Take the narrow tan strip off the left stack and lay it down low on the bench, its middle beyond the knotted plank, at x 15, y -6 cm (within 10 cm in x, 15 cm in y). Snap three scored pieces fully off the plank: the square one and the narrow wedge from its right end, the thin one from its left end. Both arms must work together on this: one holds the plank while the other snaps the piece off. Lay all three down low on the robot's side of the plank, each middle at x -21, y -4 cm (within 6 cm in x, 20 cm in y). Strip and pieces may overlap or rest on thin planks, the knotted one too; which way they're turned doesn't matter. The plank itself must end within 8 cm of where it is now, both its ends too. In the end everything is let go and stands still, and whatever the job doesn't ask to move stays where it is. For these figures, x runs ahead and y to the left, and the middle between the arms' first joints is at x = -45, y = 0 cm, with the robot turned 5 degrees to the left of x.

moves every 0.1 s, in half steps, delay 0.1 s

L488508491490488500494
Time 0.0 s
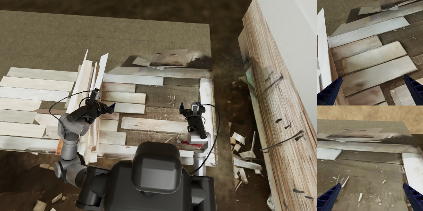C565 R559759377493526596600501507103e562756247 L427731365530559575593500463104e390732271

L477516483479476499494
L467524473480476500491
L456530466480476500493e468468474
L467522473486482501500e463464471
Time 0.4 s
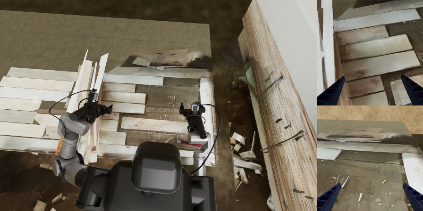C565 R559759377493526596600501507103e562756247 L420736359517570570598494481093e387729271

L467524473487484502493
L459534463483476501494
L468524474488482501500e475470474
L466522475490482503493e468460471
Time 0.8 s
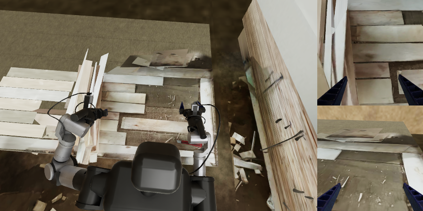C565 R559759377493526596600501507103e562756247 L414741354508576565600494495087e383724266

L454534462484476502493
L468526471488484501500
L470522477491482502494e480466480
L468526474490478503494e476456478
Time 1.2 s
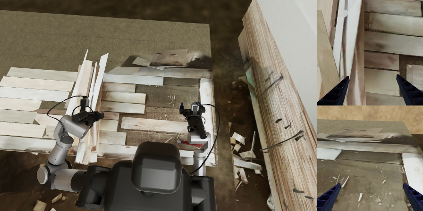C565 R559759377493526596600501507103e562756247 L406747348498581559599494511078e379719262

L468530471488482504500
L483516485494490502500
L486514488494492502494e488472491
L485516487494490502494e484464489
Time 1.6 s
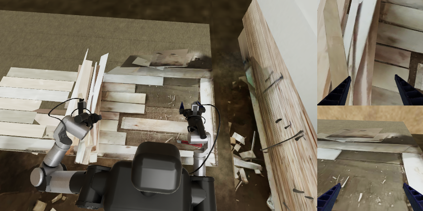C565 R559759377493526596600501507103e562756247 L402751345491584553598497521072e376714259

L483518485494490502500
L487514490496492501500
L488510491497494502500
L490510493497494502500e491472494
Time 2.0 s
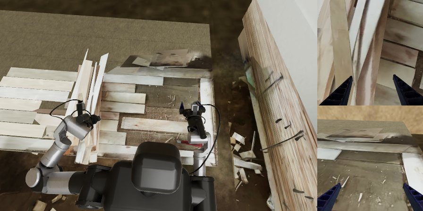C565 R559759377493526596600501507103e562756247 L399753342487586550596498527069e374710258

L492508493e490466493
L491510492496496501500
L491508492497494500500
L494506495
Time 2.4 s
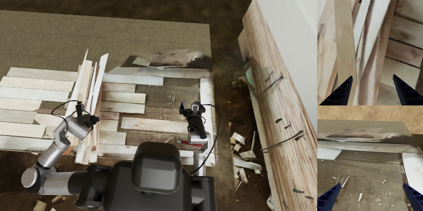C565 R559759377493526596600501507103e562756247 L398755341485587548595499530069e373706257

L496504498e496486498
Le496484501
hold
hold
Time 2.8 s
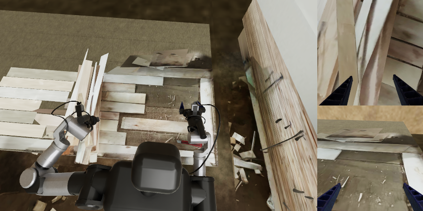C565 R559759377493526596600501507103e562756247 L397756341485587548595499531069e373705256

hold
L475514504498498501500
L450530510498496501500
L459526506
L461526505500496500494
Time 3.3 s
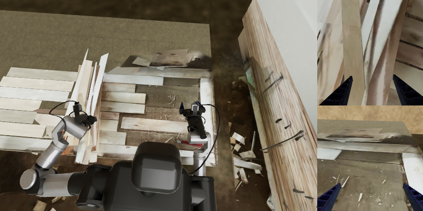C565 R559759377493526596600501507103e562756247 L391759342484587547595500533069e373707254

L448532512500498500494
L461526505
L470530503
L469542506500498500500
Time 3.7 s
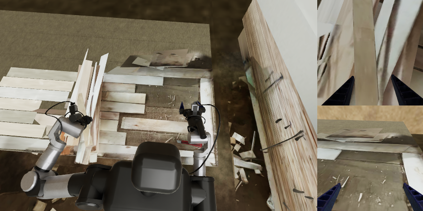C565 R559759377493526596600501507103e562756247 L383764344484586547594500533064e373708252

L477534500
L493522498
L497518500
L499514498
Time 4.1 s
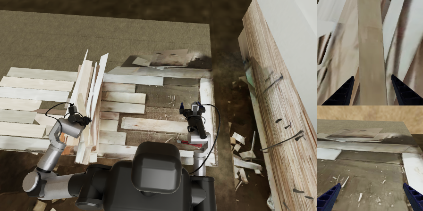C565 R559759377493526596600501507103e562756247 L381770344483587547594500534064e374710251

L499508498
L500504500500500500462
L500504500500500500462
L499502498500500500476
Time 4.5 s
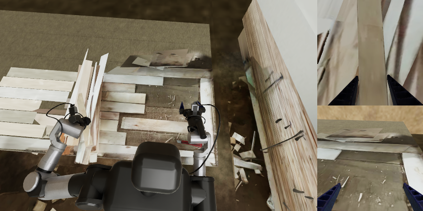C565 R559759377493526596600501507103e562756247 L381771344483587547594500534043e374711251

L499502498500500500483
L499502498500500500483
L500502500500500500483
L500492500
L500480500
L500454500
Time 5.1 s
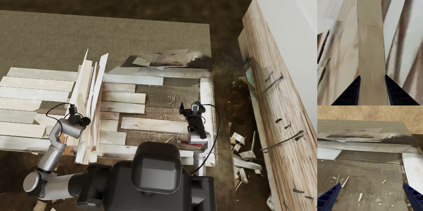C565 R559759377493526596600501507103e562756247 L380770344483587546594500534043e374710251

L500436503
L499456506
L500484503
L503496500
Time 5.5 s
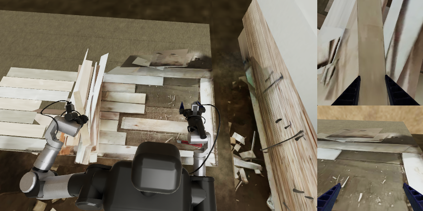C565 R559759377493526596600501507103e562756247 L380762344483587547594500535043e373707253

L501496502
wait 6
R505500496490502513500 L523498510496512501490
R510502493480506523500 L543496520493526500490
R515492493483508521495 L553496527493524500490
R512492493486506518495e549486515 L559498531494518499490
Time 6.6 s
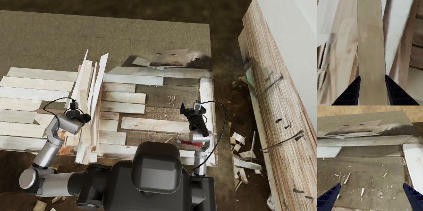C565 R561760376492536593599513503102e564755250 L388761347489588545598501521043e373704258

R514494492486506518500e562482513 L564496532496520501490
R508498494490502507500 L539498518496512501490
R504496495492502509500 L539498518497512500490
R511498492487506515500 L552498526496516501490
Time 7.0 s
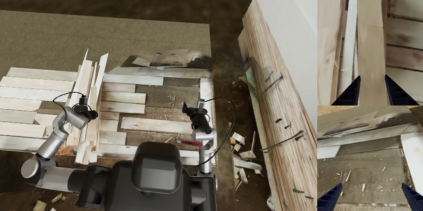C565 R562760374491543590597524498099e571753253 L398760352494590544599502510043e374702267

R517494492487508515500e532486519 L564496532496520501490
R509494496493504510500e532486509 L539496521497512500490
R508496494492502509494 L540498520499512498490
R508500491485506514494 L555500526497516500490
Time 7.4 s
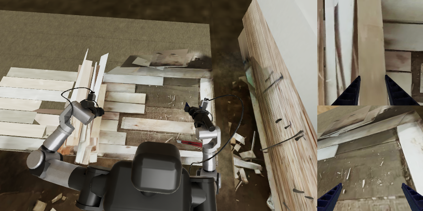C565 R564760372489550586594533492097e575751255 L409759357499591542600502498043e377703276

R517496492485510514500 L566498530496520498490
R509498496492506509500 L540498520497512500490
R511498494492506509500 L542500516497510500490
R513500490485508514500 L559502521497516500490
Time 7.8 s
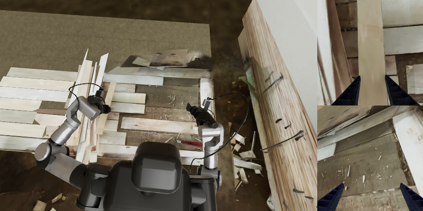C565 R567760370490557582590540484094e576749259 L419759362504592540599502487043e382706284

R517496492484510515500e517486522 L569502525499520498490
R512496496492506509500 L541502517500512500490
R512498496492506509494 L541504514499512498490
R513502490487510512494 L558506516497516500490
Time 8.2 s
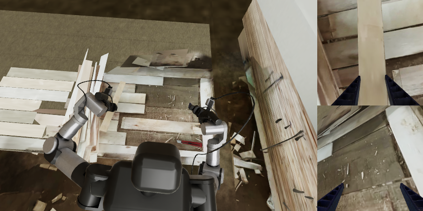C565 R569760368488563577585546475091e578747263 L430759366509592539597501475043e388708291

R517498492484512512500 L570506520497520500490
R509498496490508507500 L542504513500512500490
R509496496492508509500 L540504513500510500490e519494521
R513500490487510512500 L559506515499516498490e530496530
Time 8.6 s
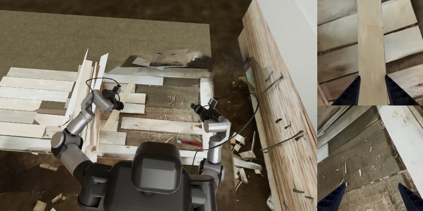C565 R571760366489569571579550465088e579745266 L441759369513592537594501465043e394710298

R517498492484512512500 L572506518499520498490
R511498494490508507500 L544504512499512498490
R509498496490508507494e526482505 L542504513499512498490
R513500490486512511494e533476507 L558506516499518498490
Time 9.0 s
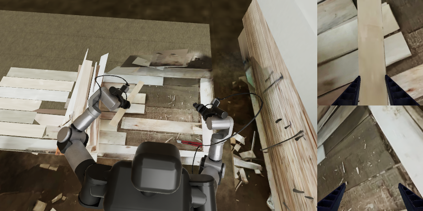C565 R573760365488574566572552454086e581743269 L453760372519592534589499454043e400710303

R514500489484512509500 L572506518500520497490
R506500495490506507500 L542504513502510499490
R508500494490508507500 L541506511500510500490
R512502489484514509500e532474506 L558510516500516500490
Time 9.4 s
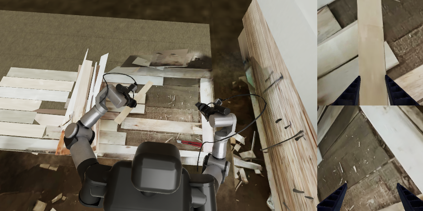C565 R575761363488580559566551445083e585739271 L464761374523592532583499444043e407711308

R513500490484514509500e539468505 L572510518500520497490
R511502494491508504500 L541508511502512499490
R506504491489508506494 L540512510502510499490
R508504487486512508494e524476505 L557518512502516499490
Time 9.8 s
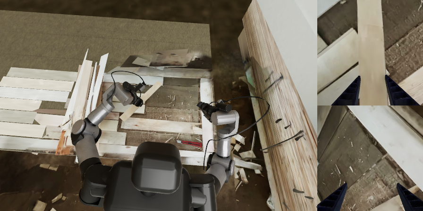C565 R577761361488584552557549435080e590735272 L475762377528591530576498435043e415711311

R510502487484514509500e532468503 L570522512500520497490
R508504491490508503500 L540514510502512499490
R504504492490510503500 L539518508502510499490
R505506486485514507500e521476504 L554524512502516499490
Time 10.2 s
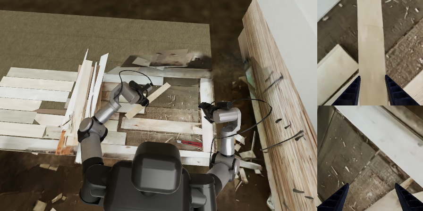C565 R579762358488588546549545425077e594730273 L486766380533590528568498426043e423712314

R505506486484514509500e527468502 L566530510500518497490
R507506492490510503500 L539518508502510499490
R502506493490510503494 L539520505502510499490
R502508486485514507494e518476504 L556526510503516498490
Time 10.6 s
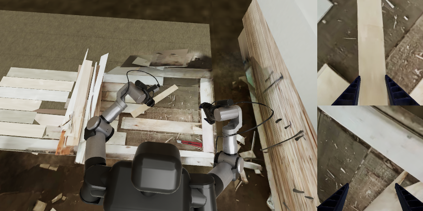C565 R580763356488591539539540417075e597726274 L497770381538589526559498419043e432712315

R501510484483516508500e522470503 L566530510503520498490
R506508491491510502500 L536518508502510499490
R500508493490510503500 L526532505500510497490
R500508487485514504500e513474508 L532546506503516498490
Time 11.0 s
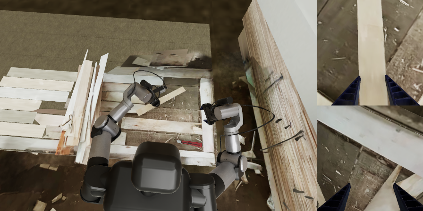C565 R580765353487594531529533410072e599722275 L507775383543588523549499413043e441713316

R499508488485514504500e516468505 L532546503503514498490
R504506492490510500500 L521532504502510499490
R498510487485514504494 L506524501
R497514480476522505494 L501520502
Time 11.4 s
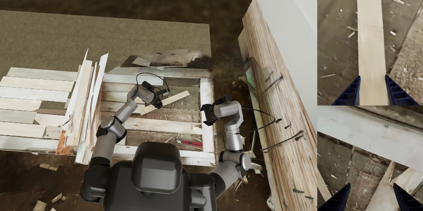C565 R580766351488597523519525405069e601718276 L512782384545587521542500409043e447714315

R495516481476524505494e505470516 L500512500500498500520
R496512485481520502500e513466510 L500506497499498498520
R505512486484516499500 L499504498500500500515
R498506494491508502500 L497504500
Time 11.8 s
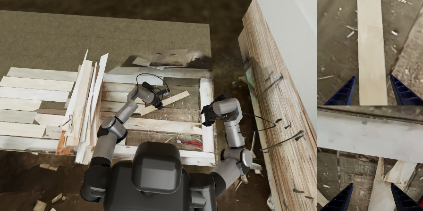C565 R579769347488599510503511401064e601714279 L512783384546587521542500409061e448714315

R498504494493508500500
R497506492490510500500e509472506
R498508491490510500500e512466506
R506508491490512497500
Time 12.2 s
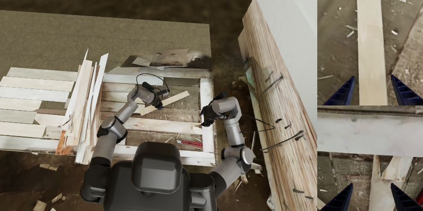C565 R579770346487599505496504400063e601712280 L512783384546587521542500409062e448714315

R498506491490510500500
R499502496494504499500
Re504488502
Re506488501
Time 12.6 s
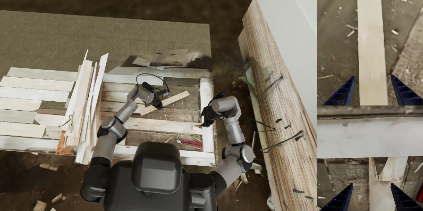C565 R578771344488599501492500400063e601710281 L512784384545587521542500409062e448714315

hold
hold
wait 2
L500482500
L500464500501502502500
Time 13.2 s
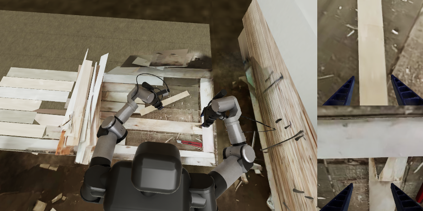C565 R579771345488599501492500400063e602709281 L511783383545587521542499409062e446713315

L491452474500514510509
L481452449499524518509
L478468439502524519513
L479482436501524517509
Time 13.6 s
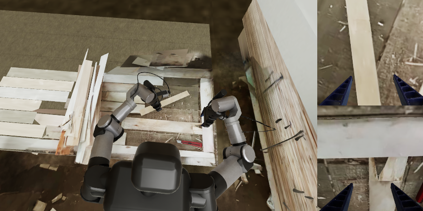C565 R579771345488599501492500400063e602709281 L508775375538591515531503405074e441712316

L479496446500518513505
L480498447498518511509
L474502437497522515509
L480500447497518512505
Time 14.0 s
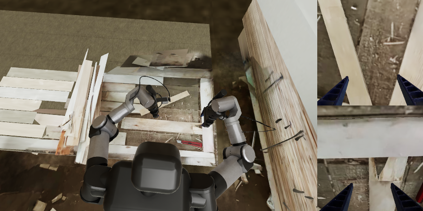C565 R579771345488599501492500400063e602709281 L502775363529595509516504401086e435713315

L481504449497518510509
L478508444496518511508
L480508447496516511505
L490502470499510506500
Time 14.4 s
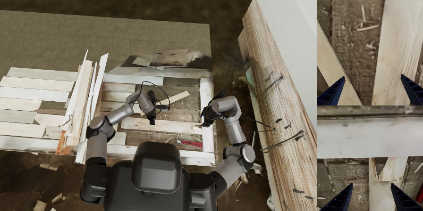C565 R579771345488599501492500400063e602709281 L498776352523597503504502400095e432714315

L490504477499508506509
L488506474498508507508
L491504474496510505505
L491502479498508504500
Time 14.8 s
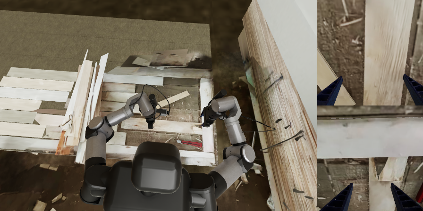C565 R579771345488599501492500400063e602709281 L496777348519598501498501400103e430714314

L492502483500506503500e488484504
L493502485e488482504
L494500492500504503500
L497500490
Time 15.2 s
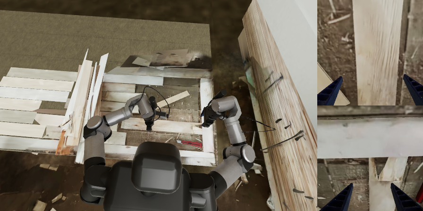C565 R579771345488599501492500400063e602709281 L494778345517599499494500400103e428712315

L497500490500504503500
L496500488
L497500492498504501500
L498500497e496486505
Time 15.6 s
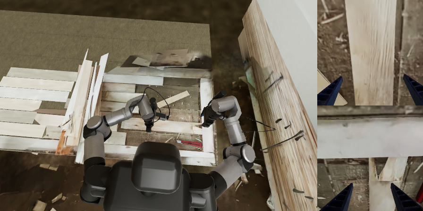C565 R579771345488599501492500400063e602709281 L494778343516599499492500400103e428712315

Le498486504
L498496501
hold
hold
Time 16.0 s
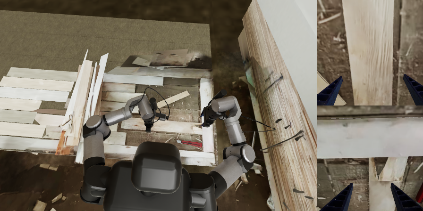C565 R579771345488599501492500400063e602709281 L494779343516599498491499400103e428711315

hold
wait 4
R500506500500500500488 L504518502
R500510500500500500488 L505534504
R502508499498500501493 L502530499
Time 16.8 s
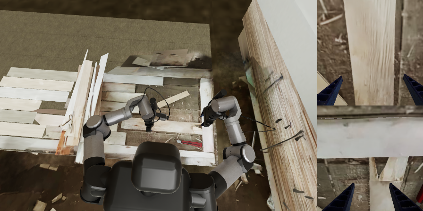C565 R578771345488599502492501400053e602708281 L495781343516599499491500400103e428711315

R502516496498500501490e506488498 L499520498
R502524496500502500491e508488497 L499520498
R506524498499500498486 L498518497501498502494
R500520497497500500490 L499510498501498502494
